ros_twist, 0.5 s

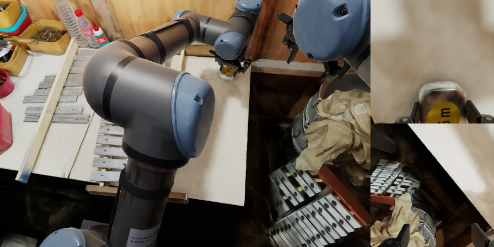R 463 -177 335, 0 0 -100, 64 77 0, 78. L 700 -15 22, 3 10 -100, 34 93 10, 59. Camera 81 7 771, 43 13 -89, 16 -98 -7

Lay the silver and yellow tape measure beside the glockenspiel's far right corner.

right_twist: {linear: {x: 0.000, y: 0.000, z: 0.000}, angular: {x: 0.00, y: 0.00, z: 0.00}}
right_gripper: {position: 0.078}
left_twist: {linear: {x: 0.000, y: 0.000, z: 0.090}, angular: {x: 0.00, y: 0.00, z: 0.00}}
left_gripper: {position: 0.076}
